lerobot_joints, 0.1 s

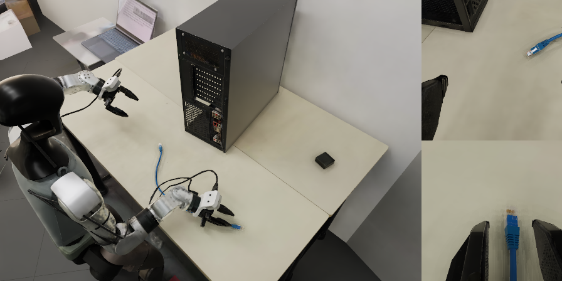R joints -14 -14 -9 -3 36 18 -61, 300 -336 38, 47 -79 -40, -87 -49 -5, 28. L joints -54 81 -59 17 -62 -5 -52, 334 179 133, 44 -74 -51, -88 -46 -10, 75. Camera -51 -612 905, 46 46 -75, 71 -71 0
{"right_j1.pos": -14.2, "right_j2.pos": -14.3, "right_j3.pos": -8.9, "right_j4.pos": -2.6, "right_j5.pos": 36.1, "right_j6.pos": 17.6, "right_j7.pos": -61.1, "right_grip.pos": 35, "left_j1.pos": -53.8, "left_j2.pos": 80.6, "left_j3.pos": -58.8, "left_j4.pos": 16.9, "left_j5.pos": -62.5, "left_j6.pos": -5.3, "left_j7.pos": -51.7, "left_grip.pos": 92}

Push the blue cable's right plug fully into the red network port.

{"right_j1.pos": -13.6, "right_j2.pos": -13.8, "right_j3.pos": -10.1, "right_j4.pos": -0.1, "right_j5.pos": 36.5, "right_j6.pos": 13.9, "right_j7.pos": -57.6, "right_grip.pos": 35, "left_j1.pos": -53.8, "left_j2.pos": 80.6, "left_j3.pos": -58.8, "left_j4.pos": 16.9, "left_j5.pos": -62.5, "left_j6.pos": -5.3, "left_j7.pos": -51.7, "left_grip.pos": 94}
